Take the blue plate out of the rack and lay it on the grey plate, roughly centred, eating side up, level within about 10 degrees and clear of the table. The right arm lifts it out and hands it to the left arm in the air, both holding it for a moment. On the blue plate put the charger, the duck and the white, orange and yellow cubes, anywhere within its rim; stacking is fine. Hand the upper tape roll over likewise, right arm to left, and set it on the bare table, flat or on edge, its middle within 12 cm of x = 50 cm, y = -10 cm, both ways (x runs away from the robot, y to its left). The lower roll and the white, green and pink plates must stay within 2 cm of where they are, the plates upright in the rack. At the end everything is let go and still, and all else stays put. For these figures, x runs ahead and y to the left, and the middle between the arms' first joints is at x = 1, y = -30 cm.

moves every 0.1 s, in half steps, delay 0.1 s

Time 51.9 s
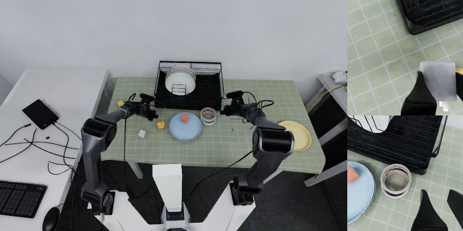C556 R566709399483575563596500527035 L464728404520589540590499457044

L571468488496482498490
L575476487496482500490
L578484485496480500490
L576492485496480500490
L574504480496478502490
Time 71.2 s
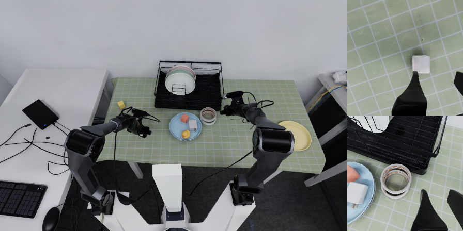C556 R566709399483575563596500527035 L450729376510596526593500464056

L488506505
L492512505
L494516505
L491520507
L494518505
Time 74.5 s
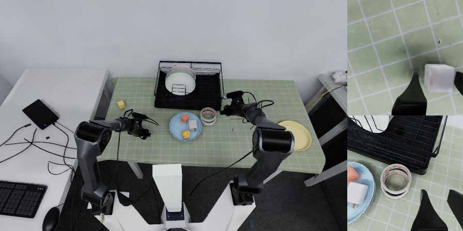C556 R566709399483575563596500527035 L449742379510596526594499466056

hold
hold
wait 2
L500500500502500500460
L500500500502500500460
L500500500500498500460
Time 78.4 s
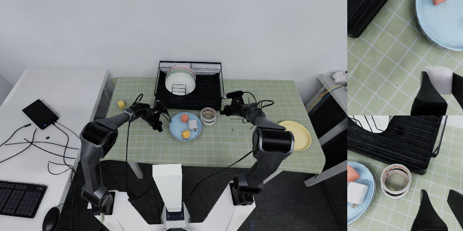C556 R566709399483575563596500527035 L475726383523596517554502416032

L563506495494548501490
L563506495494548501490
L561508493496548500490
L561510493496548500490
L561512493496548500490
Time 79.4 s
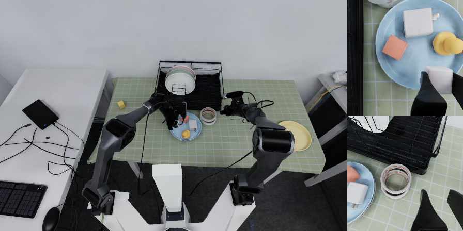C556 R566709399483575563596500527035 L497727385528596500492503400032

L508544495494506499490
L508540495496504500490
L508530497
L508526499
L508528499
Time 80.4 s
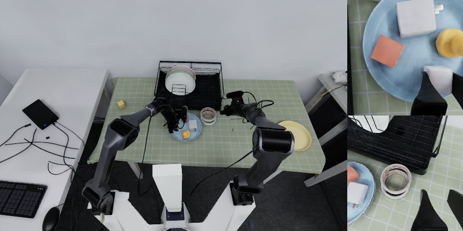C556 R566709399483575563596500527035 L498735385527596498489501401032

L505518494
L505516494
L505516494
L503514494
L500510496
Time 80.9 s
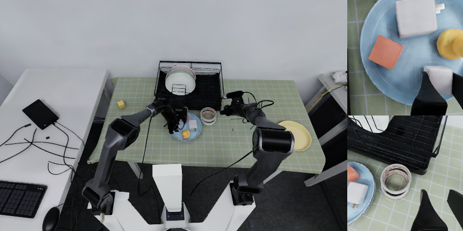C556 R566709399483575563596500527035 L498737384528596497489500401032

L500504498
hold
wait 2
L500500500500500500524
L500500500500500500524
L500498500500500500520
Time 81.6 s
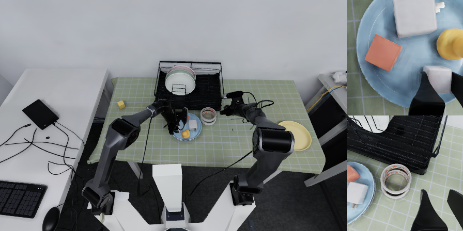C556 R566709399483575563596500527035 L498738384528596497489500401051

hold
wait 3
R496502500500498500500 L498482500
R492504499498494500500 L494466499
R490506499498490498500 L490442501
R486508499496488498500 L484420503
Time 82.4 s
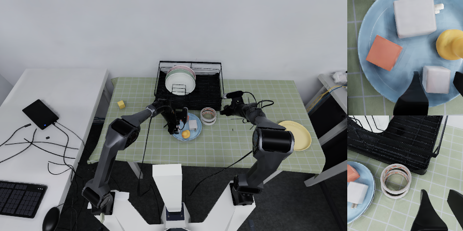C556 R566710399482576563596500527035 L498735384528596497489500401054

R482508500496484498500 L467418513500486502500
R480506500496484498500 L450422524500472502500
R478508500498480496500 L435442532500460504500
R478508500498478496500 L429458536500454504500
R476510502496478496500 L427476534497452506500
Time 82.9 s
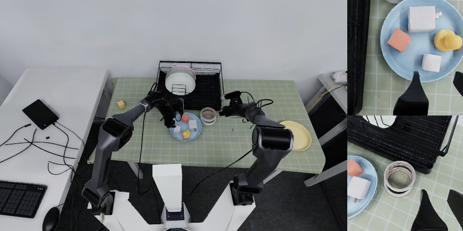C556 R564711398478577560594499535035 L493722387529596501503500400054

R474508502496480498500 L427484534497450506500
R474508502496478498500 L427488536500450504500
R474508500496476496500 L428488540502450504500
R474510500496476496500 L428490542502450502500
R474510498498476496500 L428492544504448502500
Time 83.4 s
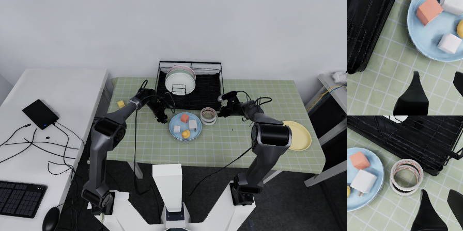C556 R560713399472579555589499546035 L480721393524597507536498407054

R474510498498476496500 L428494542504448502500
R472508498498476496500 L428494544504450502500
R472508500496478498500 L426494542504450502500
R472508500496478496500 L426494542504450502500
R474510498496476496500 L426496542506450503500
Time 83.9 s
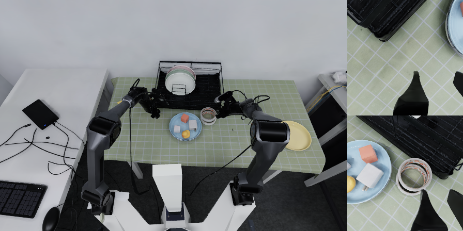C556 R556715399467580550582499557035 L467721400519597515565499424054

R474510498498476496500 L426496542506450501500
R474510498498476496500 L426498542506450501500
R474510498498476496500 L424498542506448501500
R474510498498476498500 L424500540506450503500
R474512498498476498500 L424504542504450502500
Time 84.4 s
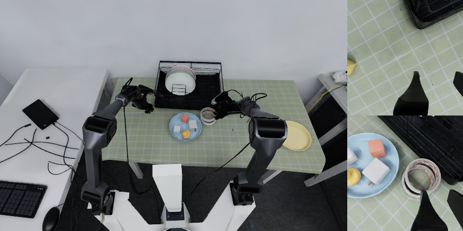C556 R552717399462582543573498569035 L453721408511597522589500454054

R474512496496476498500 L424506542504450500500
R474512496496478496500 L424504544506450501500
R474512496498476496500 L424502542508450501500
R474514496498476498500 L426502544508450501500
R474514498498476498500 L426502544508450501500
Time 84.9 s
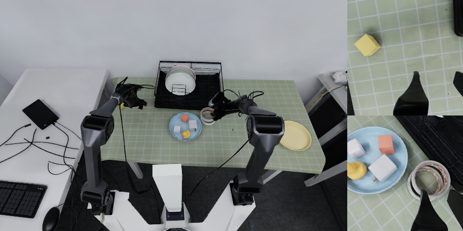C556 R548720399458583537564498577035 L441723414504597526599501484054

R474516498498476498500 L426502542508450501500
R474516496498478498500 L424504540508450501500
R476518496498480498500 L424506538508450501500
R480520496498482498500 L422508537508450501500
R484518497498486498500 L427508534506454503500
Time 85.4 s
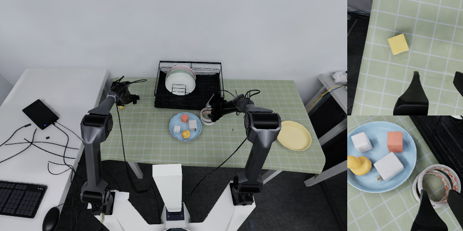C556 R545724399454584530554499584035 L427726422494595530598500521054

R488514495500488498500 L444504523504466502500
R490510495500492500500 L452506518504472502500
R492508497500494500500 L458506516504476502500
R492508497 L460506517504476502500
R492508497 L463506515502480502500
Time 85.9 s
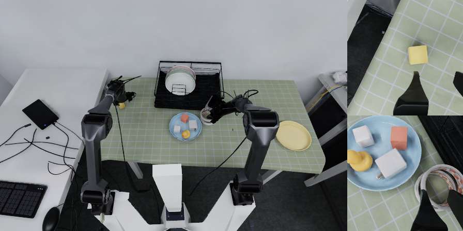C556 R544726399454585528550499586035 L419728427488594531592498540054

R492506499 L469502509502486504500
R492506499 L473504506502490504500
R492506499 L475506506502492504500
R494508499 L477508510502492504500
R494508499 L477510512502492502500
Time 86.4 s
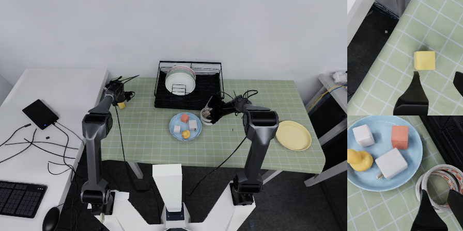C556 R544727399454584527550499587035 L416730428486594530589499546054

R494508497 L479506512502494502500
R494506497 L481500508
R494504497 L483496507
R494504495 L486494505
R494504495 L486494505
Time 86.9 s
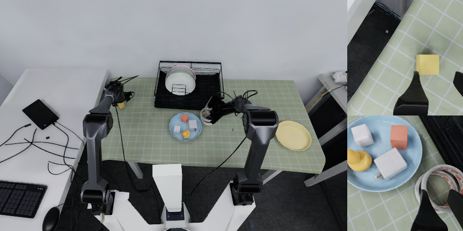C556 R544727399454584528550499587035 L415732429485594530588499548054

R496504496 L486494505
R498504498 L488496503
L492498501
L496500498
hold
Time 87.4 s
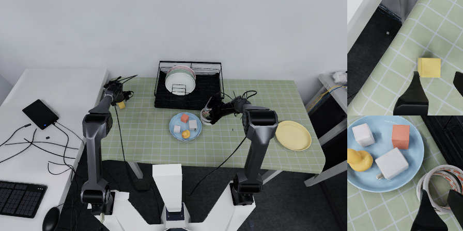C556 R543728399454584527549499587035 L414731429484594531587499549054

hold
hold
R494512501 L498512504500500500506
R490526501 L495524510500500500506
R488532503 L495530512
R488532503 L495530514
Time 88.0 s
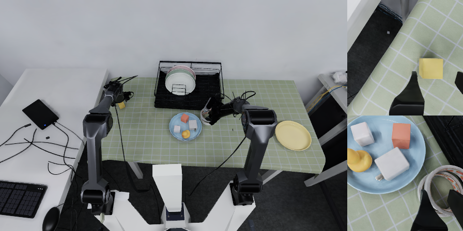C556 R542730399454584527549499587035 L413734429484594529587500549060

R490524505 L495522516
R492520505500498500500 L496516518
R496512504 L499508516
R496510504 L499508516506500501500
R495510506 L499508516
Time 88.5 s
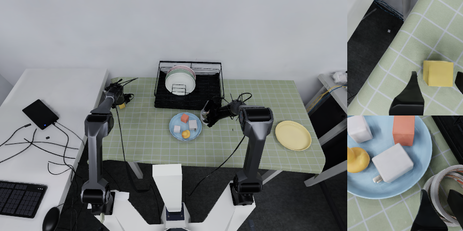C556 R540736399453585526549500587035 L412739430484595528587500549060

R493512507 L499510516
R495510508 L499510514
R495506506 L499506514
R497500506 L501500512
R499498506 L501496512
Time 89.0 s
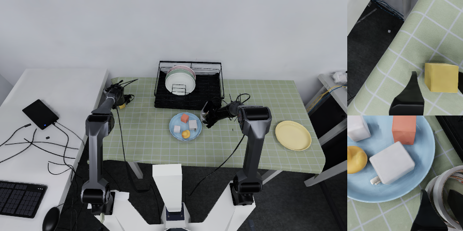C556 R539738399453585526549500587035 L412741431483594528587501549060

R500496504 L501496512
R500496504 L501494512
R499496506 L501496510
R500496504 L501498508
R500496504 L501498506
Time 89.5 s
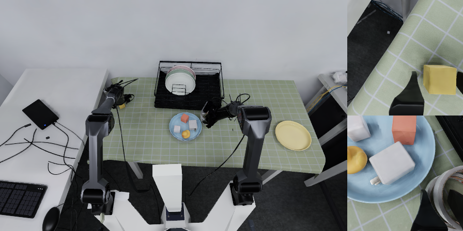C556 R539738399453585526549500587035 L412741432483594530587500549060

R500498504
hold
hold
hold
hold
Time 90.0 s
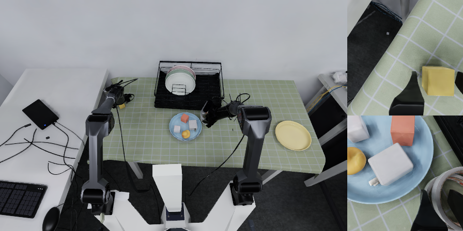C556 R539738400453584526549500587035 L412741432483594531587499549060

hold
R500500500500500500464 L500500498500498500460
R500500500500500500464 L500500498498498500460
R500500500500500500479 L500500498498500500460
R500500500500500500492 L500500498498500500470
R500500500500500500492 L500502496498500500470
